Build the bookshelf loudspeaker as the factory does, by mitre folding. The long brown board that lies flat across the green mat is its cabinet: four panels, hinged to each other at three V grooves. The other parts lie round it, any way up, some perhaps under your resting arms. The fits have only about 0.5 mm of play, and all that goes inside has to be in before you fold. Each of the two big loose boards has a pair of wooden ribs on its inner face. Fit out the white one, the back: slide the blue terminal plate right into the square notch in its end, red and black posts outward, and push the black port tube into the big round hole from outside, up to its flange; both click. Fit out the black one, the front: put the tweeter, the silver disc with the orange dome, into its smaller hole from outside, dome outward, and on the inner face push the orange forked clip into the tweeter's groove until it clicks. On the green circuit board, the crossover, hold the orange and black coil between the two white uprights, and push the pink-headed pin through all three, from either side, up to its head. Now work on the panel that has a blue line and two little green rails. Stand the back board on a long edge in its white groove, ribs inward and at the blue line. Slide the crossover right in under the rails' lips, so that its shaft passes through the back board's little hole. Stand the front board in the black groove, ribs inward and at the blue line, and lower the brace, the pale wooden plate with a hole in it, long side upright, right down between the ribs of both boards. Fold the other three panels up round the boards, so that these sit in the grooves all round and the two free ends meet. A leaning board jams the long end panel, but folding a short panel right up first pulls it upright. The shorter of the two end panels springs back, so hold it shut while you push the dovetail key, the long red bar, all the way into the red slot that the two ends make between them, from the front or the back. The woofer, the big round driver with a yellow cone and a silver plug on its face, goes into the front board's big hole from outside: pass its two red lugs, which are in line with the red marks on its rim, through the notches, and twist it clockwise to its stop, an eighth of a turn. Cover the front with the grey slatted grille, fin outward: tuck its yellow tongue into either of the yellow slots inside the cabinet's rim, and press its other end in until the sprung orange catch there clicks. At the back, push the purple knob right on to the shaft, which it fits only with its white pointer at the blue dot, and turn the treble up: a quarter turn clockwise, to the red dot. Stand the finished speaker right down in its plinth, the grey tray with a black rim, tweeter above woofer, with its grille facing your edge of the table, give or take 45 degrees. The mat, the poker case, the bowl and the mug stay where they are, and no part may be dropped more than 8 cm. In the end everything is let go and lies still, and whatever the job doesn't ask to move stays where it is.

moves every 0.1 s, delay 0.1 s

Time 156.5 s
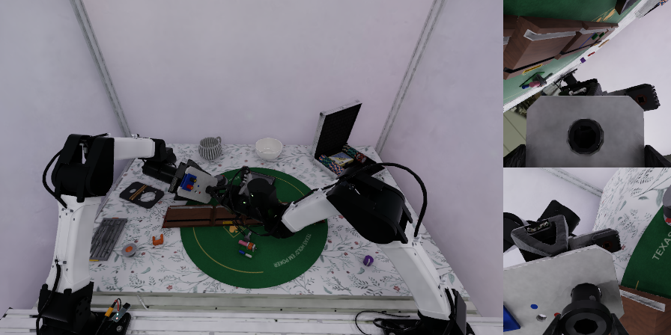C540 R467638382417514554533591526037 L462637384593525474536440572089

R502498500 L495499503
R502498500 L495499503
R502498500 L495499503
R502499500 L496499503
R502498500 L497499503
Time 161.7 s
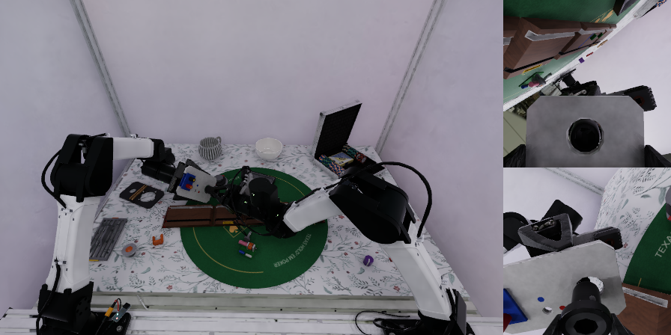C540 R468637381417514554532591526037 L461637385594524475535440572089

R501504501
R501504501
R501504501
R501503501
R501504500
R501505500
R500506500
R501507500
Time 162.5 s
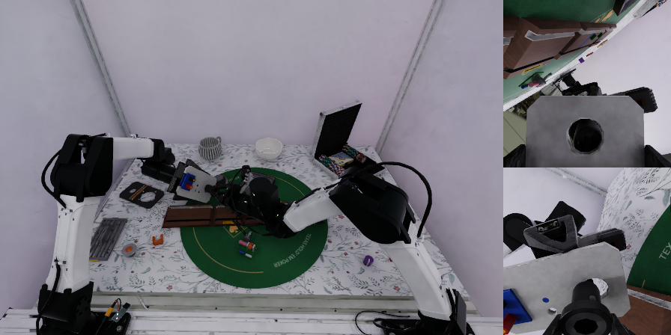C540 R468636381416512554530591527037 L461637385594524475535440572089

R501508500
R501508500
R500508499
R501506500
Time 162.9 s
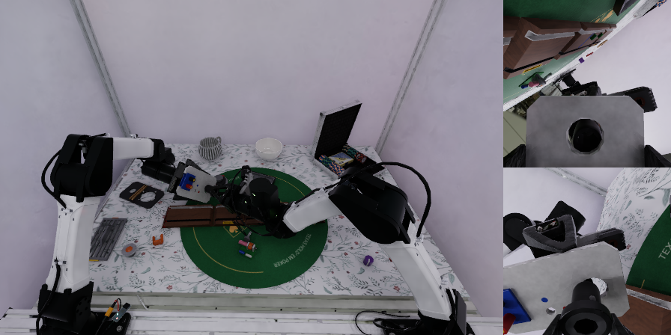C540 R468637381416512554531591527037 L461637385594524475535440572089

R500503499
R501501500
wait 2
R501502502499501500500
R501502505
R501502506500502500500
R499502506
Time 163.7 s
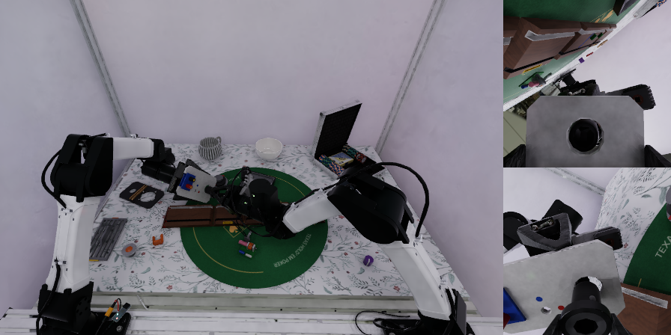C540 R468638381417513554531591526037 L461637385594524475535440572089

R498501507
R496498507
R494495507
R492493508
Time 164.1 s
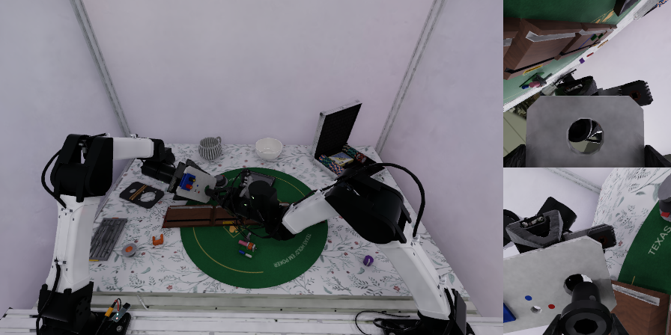C540 R468640381417514553532591526037 L461637385594525475535440572089

R500500500500500500500
R500500500
L501498499
L501498499
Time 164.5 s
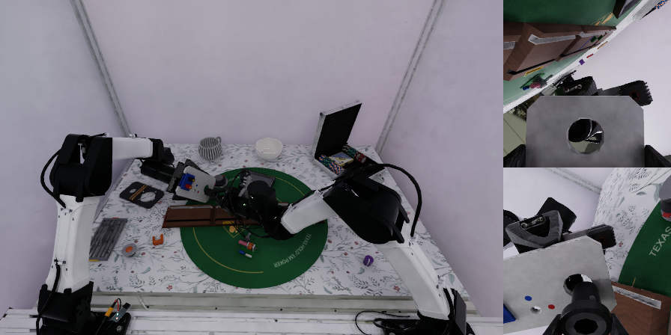C540 R467641381417514553532591526037 L460637385594525476535440572089

L501498499
R501500500 L501498499
R500500500 L501498499
L501498499
L501498499
L501498500
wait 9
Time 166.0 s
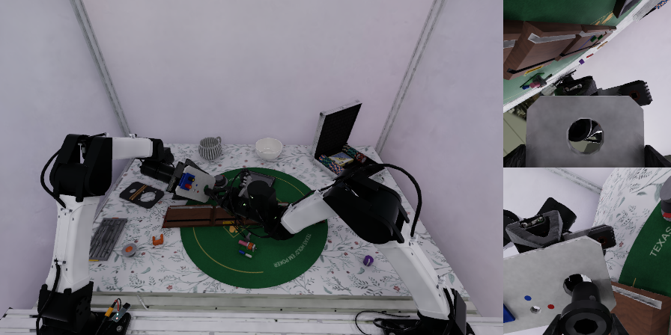C540 R467640381417514553532591526037 L460637385594525476535441572089

R502500499
R504500498
R504500498
R503497499
R501493500 L501500503
R500492500 L500501503
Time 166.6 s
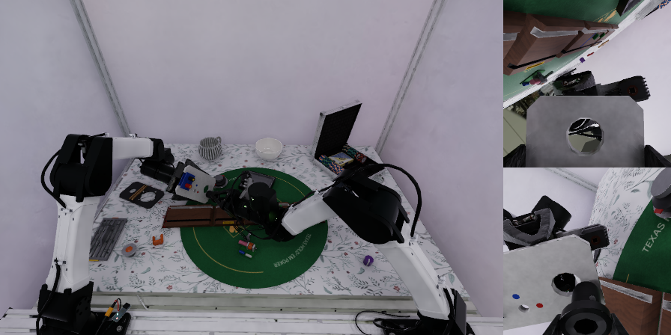C540 R468643381417516553533591525037 L460636384593525475535442574089

R500492500 L500501503
R500492500 L500501503
R500492501 L500501503
R500493501 L500501503
R500493500 L500501503
R500495500 L500502502
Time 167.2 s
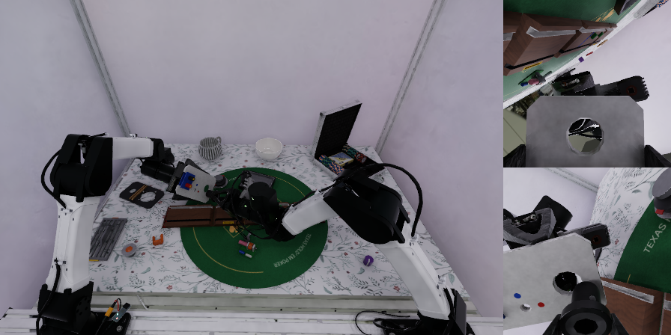C540 R468642381417515553533591525037 L461636385594524475534441573089

R500496500 L499502501
L498502501
L498502500
L498502500
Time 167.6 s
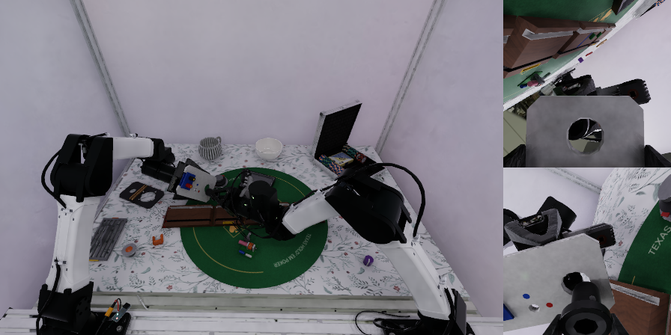C540 R468640381417515553532591526037 L461636385594524475534440572089

L499502500
L499502500
L499502499
L499502499
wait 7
R501500500
R502500499
R504497501
R504492502501501500500
R504487503
R504483504
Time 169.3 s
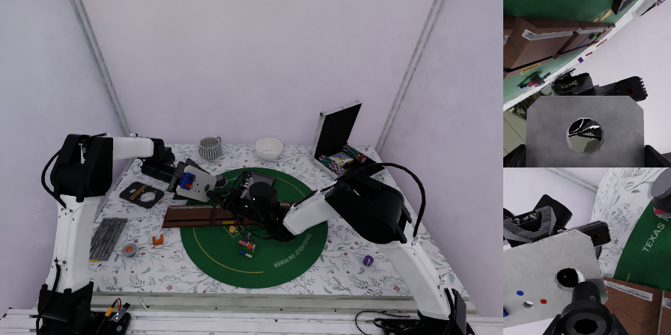C540 R469641380417516553533591525037 L461636385594524475534440572089

R501487505
R498493506
R498499506
R498499506
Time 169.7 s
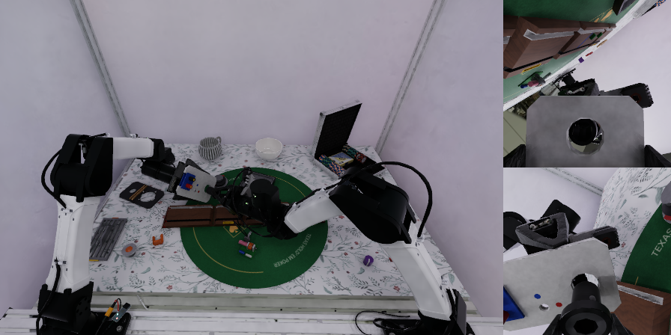C540 R469638380417515554533591526037 L461636385594524475535440572089

R498497506
R498497506
R497496506
R497496506
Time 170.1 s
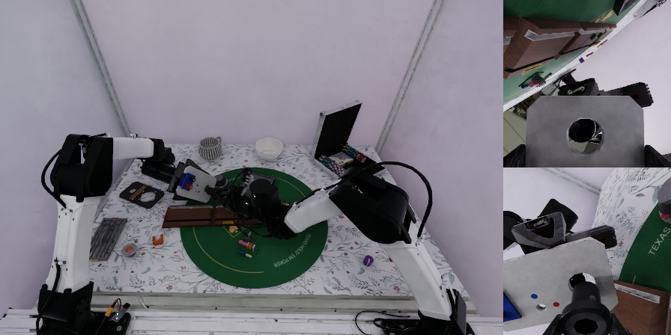C540 R469638381417515554533591525037 L461636385594524475535440572089

R498497505
R499501502
R500506500
R500506499
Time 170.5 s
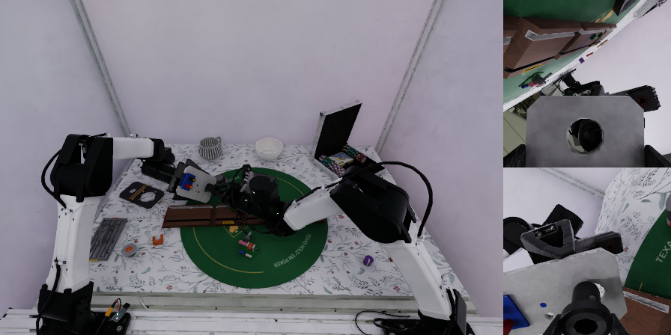C540 R468636382417513554532591526037 L461636385594524475535440572089

R500505499
R500505499
R500505499
R500505499
R500505499
R500505499
R500505499
R500504499
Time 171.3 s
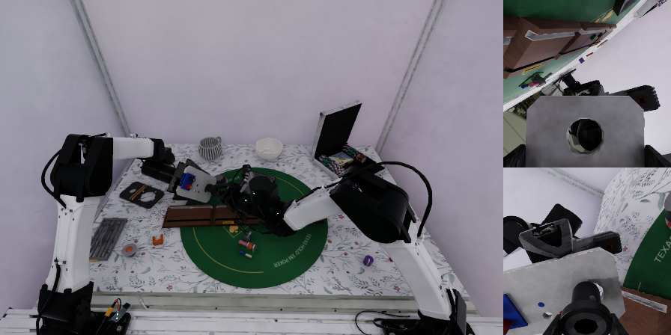C540 R468637382417514554532591526037 L461636385594524475535440572089

R500502499
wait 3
R502500499
R504500499
R504500496
R503501493500500501500
R503501491
